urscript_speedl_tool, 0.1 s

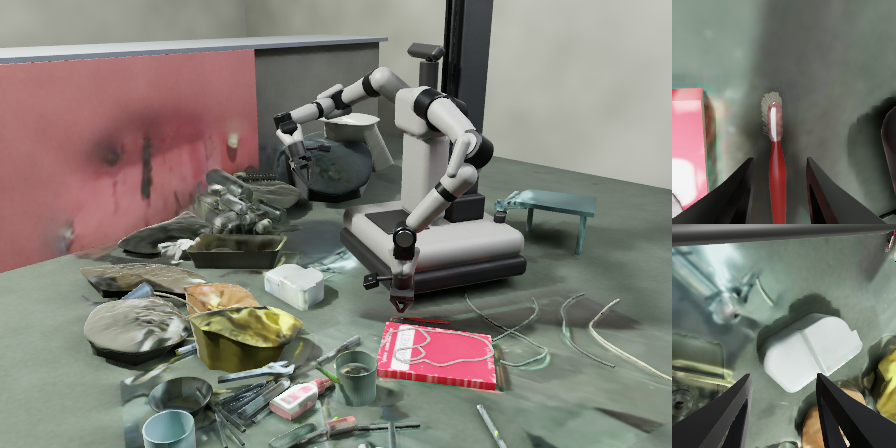R -94 554 1926, 32 91 -26, 19 -34 -92, 41. L 190 817 1546, 3 95 32, 12 -32 94, 32. Camera 876, 0 34 94, 100 0 0

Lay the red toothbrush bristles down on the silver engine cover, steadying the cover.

speedl(in_tool([0.000, 0.000, 0.000, 0.00, 0.00, 0.00]), a=5) # right
rq_move(136) # right
speedl(in_tool([0.011, -0.005, 0.022, 0.00, 0.00, 0.00]), a=5) # left
rq_move(162) # left
